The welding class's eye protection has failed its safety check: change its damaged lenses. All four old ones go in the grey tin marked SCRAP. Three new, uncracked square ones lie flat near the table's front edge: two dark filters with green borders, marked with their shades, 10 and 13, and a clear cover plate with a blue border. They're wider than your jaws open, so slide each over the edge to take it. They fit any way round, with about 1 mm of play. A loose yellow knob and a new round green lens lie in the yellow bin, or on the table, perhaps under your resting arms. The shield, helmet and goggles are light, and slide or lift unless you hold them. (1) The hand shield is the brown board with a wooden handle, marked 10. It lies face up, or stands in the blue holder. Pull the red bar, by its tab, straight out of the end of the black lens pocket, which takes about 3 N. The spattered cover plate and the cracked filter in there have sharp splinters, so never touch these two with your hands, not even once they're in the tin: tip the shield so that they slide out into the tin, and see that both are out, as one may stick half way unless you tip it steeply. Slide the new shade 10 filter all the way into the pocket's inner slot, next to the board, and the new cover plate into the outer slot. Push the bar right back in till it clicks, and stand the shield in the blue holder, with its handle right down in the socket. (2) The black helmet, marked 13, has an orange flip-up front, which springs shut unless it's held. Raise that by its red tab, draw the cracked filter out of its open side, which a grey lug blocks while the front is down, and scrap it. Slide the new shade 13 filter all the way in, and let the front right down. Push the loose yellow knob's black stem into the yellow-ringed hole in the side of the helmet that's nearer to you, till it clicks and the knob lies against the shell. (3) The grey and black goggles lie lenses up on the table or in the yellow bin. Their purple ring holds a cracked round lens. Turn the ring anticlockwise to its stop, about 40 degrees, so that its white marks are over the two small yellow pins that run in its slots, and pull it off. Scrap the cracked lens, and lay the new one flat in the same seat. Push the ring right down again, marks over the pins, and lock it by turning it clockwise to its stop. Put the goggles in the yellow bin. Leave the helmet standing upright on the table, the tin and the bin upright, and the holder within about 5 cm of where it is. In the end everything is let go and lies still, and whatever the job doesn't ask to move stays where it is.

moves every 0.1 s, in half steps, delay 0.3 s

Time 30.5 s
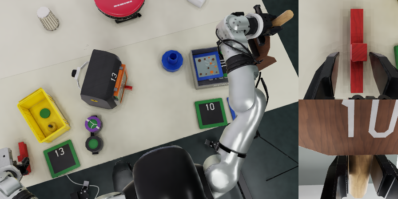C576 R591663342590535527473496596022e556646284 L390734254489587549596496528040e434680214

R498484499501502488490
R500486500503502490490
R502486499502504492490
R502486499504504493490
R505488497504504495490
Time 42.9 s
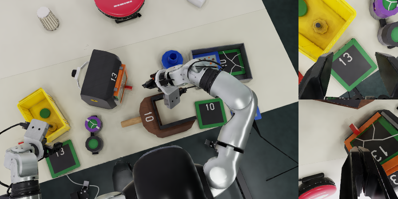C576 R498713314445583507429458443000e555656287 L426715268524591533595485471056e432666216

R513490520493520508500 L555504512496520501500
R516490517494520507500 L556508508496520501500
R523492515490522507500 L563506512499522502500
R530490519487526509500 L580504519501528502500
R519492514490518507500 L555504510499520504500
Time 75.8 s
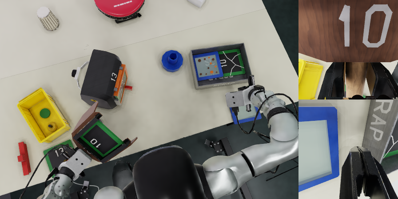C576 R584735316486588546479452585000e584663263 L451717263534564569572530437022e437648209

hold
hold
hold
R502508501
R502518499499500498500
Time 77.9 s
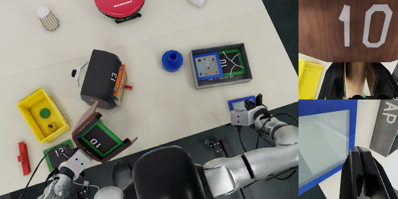C576 R589733303489573567485432572000e586658257 L451717263534564569572530437022e437648209

R510506436542514506500
R514506437543514502500
R516506438543514502500
R514508439539512501500
R512504458525508499500
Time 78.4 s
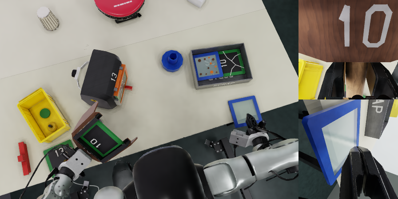C576 R590732291493545589495411545000e587665254 L451717263534564569572530437022e437648209

R511508464525508501500e498546456
R510512465525508501500e495548438
R503514470526506504500
R500508492525504501528
R499512496518502501528
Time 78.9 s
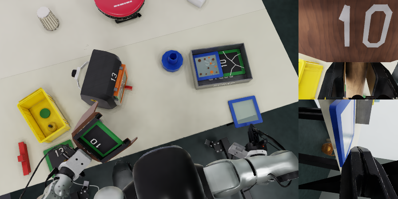C576 R592734281501521598500402521000e587679247 L451717263534564569572530437022e437648209

R500518492514502502521
R501518490512502501500
R499520489510502501500
R499518489510502501500
R499514489
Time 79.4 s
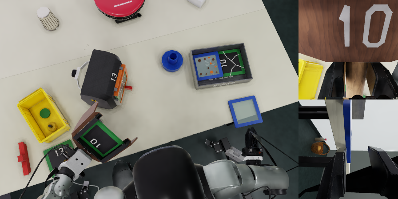C576 R592737280505504600502400504027e584688238 L451717263534564569572530437022e437648209

R499508489
R498504491
R497506491
R495508488
R495508488
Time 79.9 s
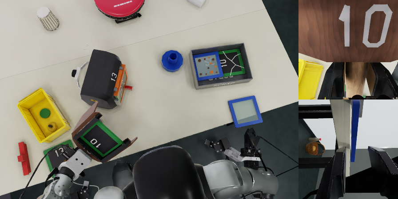C576 R593739280506497600501400497028e580694236 L451717263534564569572530437022e437648209

R497506491
R498504493
R499502496
hold
hold
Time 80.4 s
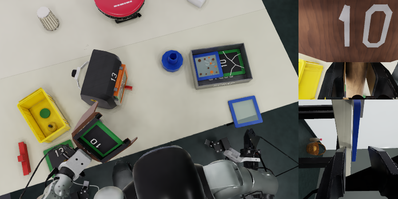C576 R593739279506498600502400497028e580694235 L451717263534564569572530437022e437648209

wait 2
R495500515
R492500527
R494500527
R499500525
R501498525e499502496
R501498525e498502493
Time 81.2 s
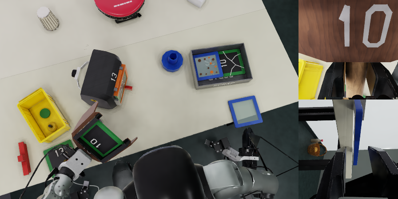C576 R591740280505498600503400498028e580694236 L451717263534564569572530437022e437648209

R497496524
R495498526504498501500
R495498524
R496500522
R498500514
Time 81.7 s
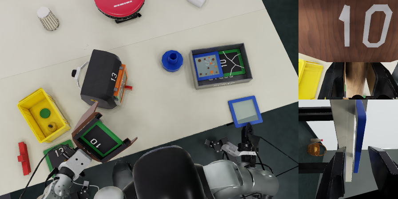C576 R591740285506498600502400498028e580694236 L451717263534564569572530437022e437648209

R499498510
R500498506e498500491
R502498507e498500491
R502496507
R500496508
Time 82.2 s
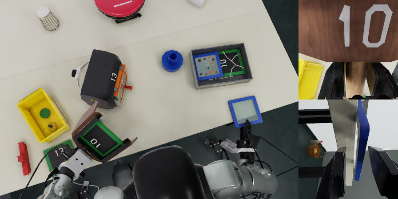C576 R590740287505498600503400498028e580695237 L451717263534564569572530437022e437648209

hold
hold
hold
hold
hold
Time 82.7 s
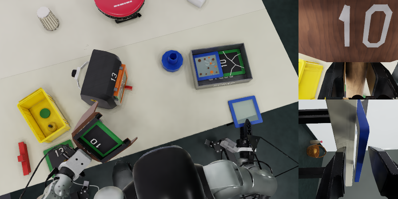C576 R590740288505498600503400497028e580695236 L451717263534563569572530437022e437648209

hold
R501500498500500500472
R501500498500500500472
R501500498500500500485
R500500500500500500494
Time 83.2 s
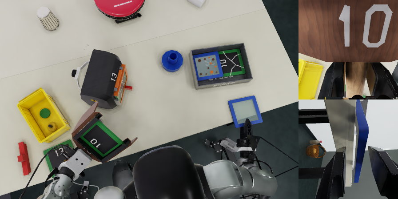C576 R590739288505497600503400497022e580695236 L451717263534563569572530437022e437648209

R500500500500500500494
R500500500500500500494
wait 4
R501486498
R501472496
R491450503502492499494
R483434516506486500494
R462428529508474500494
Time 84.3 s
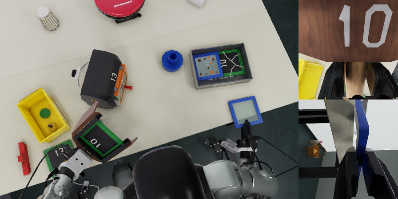C576 R590739287505498600502400498007e581693236 L451717263534563569572530437022e437648209

R446426534510464501494e524448505
R431432536510458501494e519454508
R422434538508454500494
R417440540506454500494
R417452534504456499494
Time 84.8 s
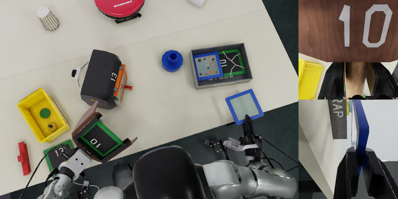C576 R585726290489496599501400496007e587682236 L451717263534563569572530437022e437648209

R439470522502470501494
R437474523502470501494
R430474525500468500494
R437476523501470498494
R435478523499470498494
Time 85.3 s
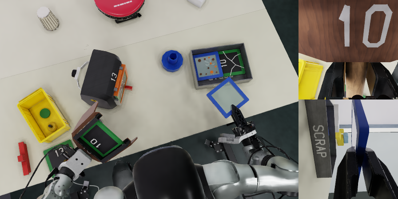C576 R570716297460495591502400495007e589674241 L451717263534563569572530437022e437648209

R429478527498468499494
R434478524500470500494
R433478524498470499494
R428478525495466496494
R433476524497470497494
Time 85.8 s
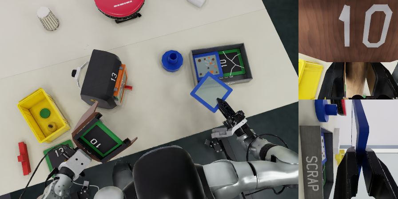C576 R556713302440498580501400498007e589671247 L451717263534563569572530437022e437648209

R433474522497470495494
R431470523498468493494
R437466521500470494494
R434458520501468490494
R429448523502464486494
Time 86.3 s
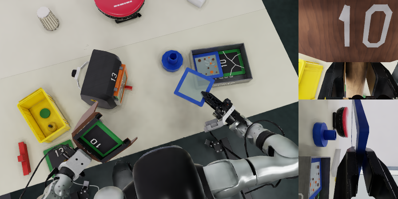C576 R542709307424503565498400502007e588671252 L451717263534563569572530437022e437648209

R421426521506458485494
R426420511507458483494
R436414498509460482494
R440404491513462483494
R446402478515464484494
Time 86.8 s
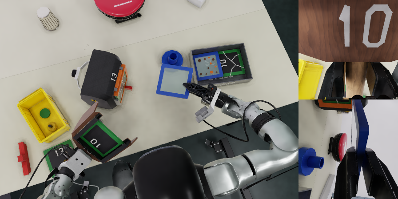C576 R526700311410511542488401500007e586669259 L451717263534563569572530437022e437648209

R448398470519464487494
R456402458520462487494
R457402448520460489494
R462410445520460489494
R463414443519460491494
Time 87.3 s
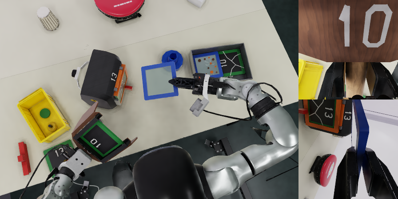C576 R513682306404524513474405484007e582663266 L451717263534563569572530437022e437648209

R461426443517460492494
R463432443517460492494
R461442447515460492494
R463448449514460489494
R467458457514466487494
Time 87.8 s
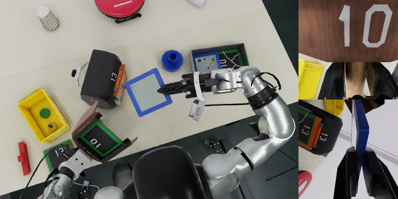C576 R505668296406534490472411464007e578660272 L451717263534563569572530437022e437648209

R475466464512472489494
R481472472510478493494
R485474479507484496494
R487474481507486498494
R489474482509488498494
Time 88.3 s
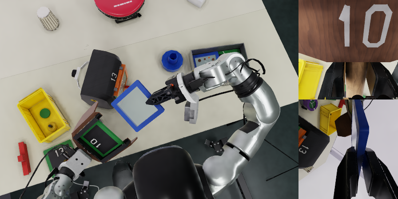C576 R498662287416547472473420447007e568656280 L451717263534563569572530437022e437648209

R487472481509488498494
R487472481509488498494
R485474481509486498494
R487476481508488500494
R492476485505492504494
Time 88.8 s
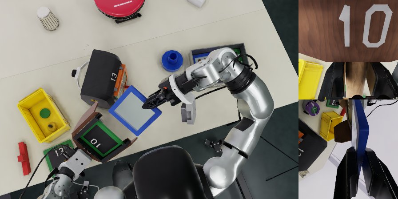C576 R496660284423555467472425440007e563652283 L451717263534563569572530437022e437648209

R495476490503494505494
R495478490503496505494
R494476492502496507494
R496478493502496507494
R496476493502496507494
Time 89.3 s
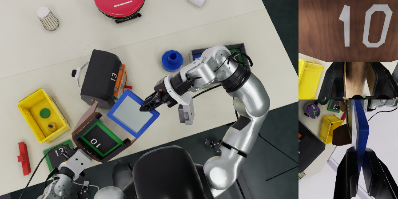C576 R494660282426558465473427437007e561650283 L451717263534563569572530437022e437648209

R496480493502498507494
R497488495
R499494498
hold
hold
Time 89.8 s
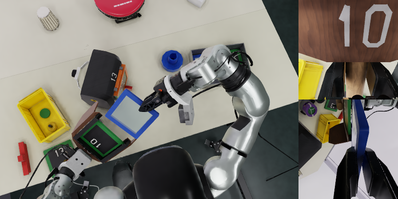C576 R494657281425556465475427436007e560649283 L451717263534563569572530437022e437648209

hold
R496504501
R492508500502502499494
R487512496
R485514494502502499494
R483514493
